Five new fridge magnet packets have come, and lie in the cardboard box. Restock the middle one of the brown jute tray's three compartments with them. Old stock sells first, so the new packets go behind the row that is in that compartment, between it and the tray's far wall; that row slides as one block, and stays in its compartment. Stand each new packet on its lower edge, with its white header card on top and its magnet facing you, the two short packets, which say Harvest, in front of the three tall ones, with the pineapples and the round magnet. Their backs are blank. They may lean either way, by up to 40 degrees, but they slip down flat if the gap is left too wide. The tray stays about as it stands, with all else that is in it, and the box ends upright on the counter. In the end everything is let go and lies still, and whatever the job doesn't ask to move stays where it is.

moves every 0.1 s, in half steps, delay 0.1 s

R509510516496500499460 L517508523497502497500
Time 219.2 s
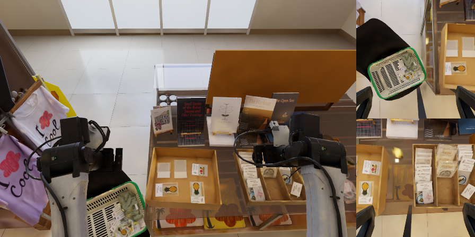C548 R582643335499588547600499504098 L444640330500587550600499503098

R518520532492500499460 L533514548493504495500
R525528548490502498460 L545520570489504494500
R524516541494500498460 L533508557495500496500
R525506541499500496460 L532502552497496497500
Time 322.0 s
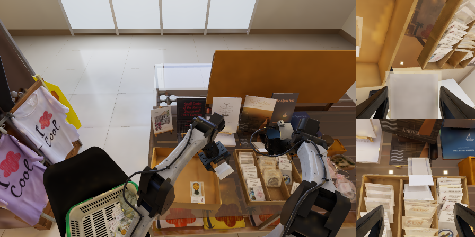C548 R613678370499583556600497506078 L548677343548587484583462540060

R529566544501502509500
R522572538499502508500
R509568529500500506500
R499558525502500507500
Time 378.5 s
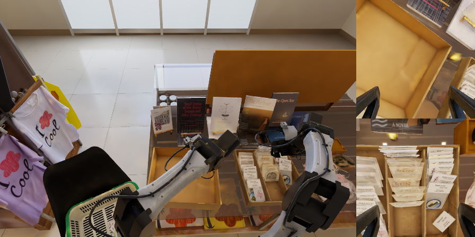C548 R618675363504595532600494503088 L527666343499588548585476547081

R476514483487502512500
R482514485490502509500
R484510490493502508500
R486504493495500507500
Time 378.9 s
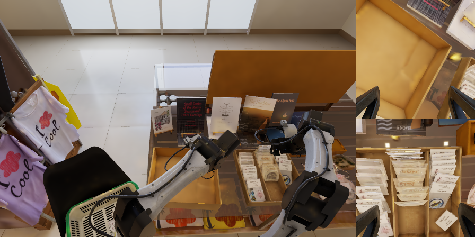C548 R617676361502596529600497502088 L527666343499588548585476547081

R488504493496500505500
R491502497
R494502498
hold
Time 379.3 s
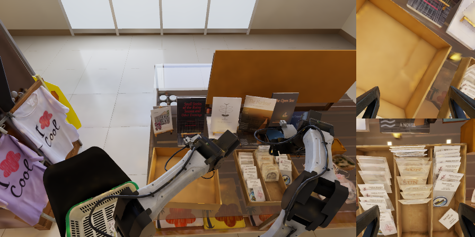C548 R615676361500596528600500502088 L527666343499588548585476547081

hold
hold
hold
hold
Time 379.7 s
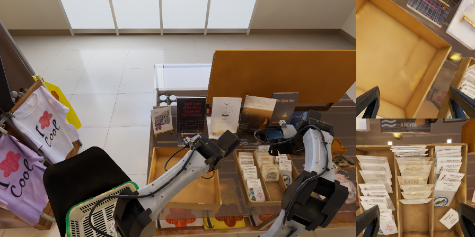C548 R615677361499596528600500502088 L527666343499588548585476547081

hold
hold
hold
hold
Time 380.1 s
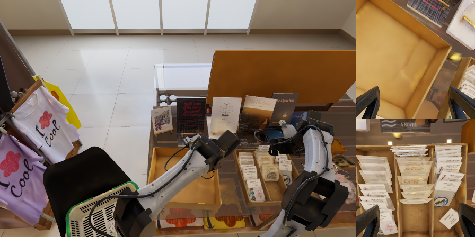C548 R615677361499596528600500502088 L527666343499588548585476547081

hold
hold
hold
hold
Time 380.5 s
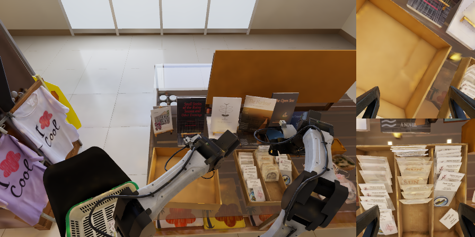C548 R615677361499596528600500502088 L527666343499588548585476547081

done
